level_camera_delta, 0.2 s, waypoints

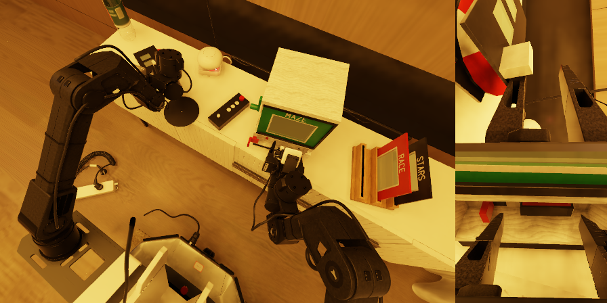R 174 582 246, 29 26 92, 95 1 -30, 66. L -223 531 557, -37 22 90, 17 -94 30, 27. Camera 919, 0 92 38, 100 0 0

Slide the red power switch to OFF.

R509511521501501499500 L526515498507490492499
